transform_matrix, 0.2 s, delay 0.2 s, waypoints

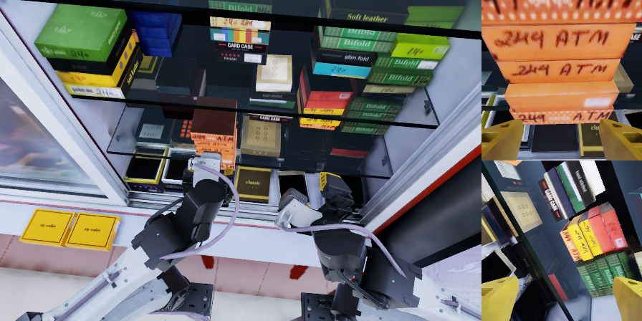R 202 -93 322, 97 18 -18, 24 -44 86, 77. L 254 136 281, 94 -2 -33, -2 -100 0, 60. Camera -94 45 871, 54 4 -84, 8 -100 1
right matrix: -0.071 0.244 0.967 0.202 0.881 -0.440 0.175 -0.093 0.469 0.864 -0.184 0.322; gripper: 0.077
left matrix: 0.329 -0.024 0.944 0.254 -0.006 -1.000 -0.024 0.136 0.944 0.002 -0.329 0.281; gripper: 0.060

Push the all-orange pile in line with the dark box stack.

right matrix: -0.062 0.270 0.961 0.202 0.898 -0.404 0.172 -0.101 0.435 0.874 -0.217 0.310; gripper: 0.078
left matrix: 0.347 -0.010 0.938 0.257 -0.011 -1.000 -0.007 0.135 0.938 -0.008 -0.347 0.270
